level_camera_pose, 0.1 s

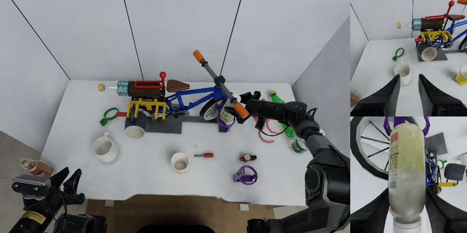R 206 638 410, -68 52 51, -59 2 -81, 52. L -296 557 134, 13 48 87, 99 0 -14, 29. Camera 850, -1 87 49, 100 1 0
R552659352432552551441502419052 L426639284513548587599500486029

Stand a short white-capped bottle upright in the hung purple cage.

R552664352432554550441500419039 L426639284513548587599500486030
